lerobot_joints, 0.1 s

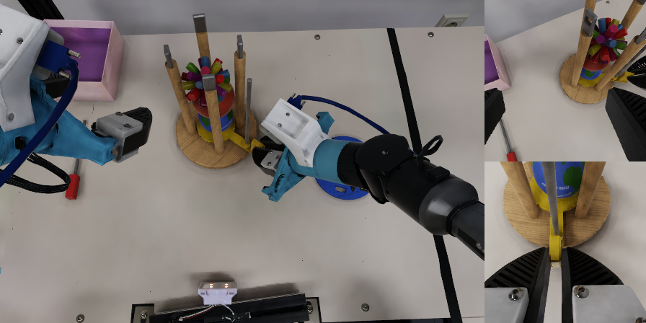R joints 17 93 -43 71 23 -96, 336 -83 66, 42 52 -74, 79 -62 1, 10. L joints -26 72 -68 -3 47 4, 329 126 257, 62 -32 -72, -46 -89 0, 94. Camera 118 -34 622, 33 -2 -94, -4 -100 1
{"right_j1.pos": 16.7, "right_j2.pos": 92.6, "right_j3.pos": -43.0, "right_j4.pos": 70.7, "right_j5.pos": 22.8, "right_j6.pos": -96.2, "right_grip.pos": 10, "left_j1.pos": -25.6, "left_j2.pos": 72.0, "left_j3.pos": -68.3, "left_j4.pos": -2.6, "left_j5.pos": 47.3, "left_j6.pos": 4.5, "left_grip.pos": 99}

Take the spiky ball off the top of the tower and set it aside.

{"right_j1.pos": 15.4, "right_j2.pos": 85.8, "right_j3.pos": -45.8, "right_j4.pos": 60.8, "right_j5.pos": 27.7, "right_j6.pos": -84.3, "right_grip.pos": 0, "left_j1.pos": -30.9, "left_j2.pos": 77.7, "left_j3.pos": -81.5, "left_j4.pos": -3.5, "left_j5.pos": 52.4, "left_j6.pos": 5.0, "left_grip.pos": 100}
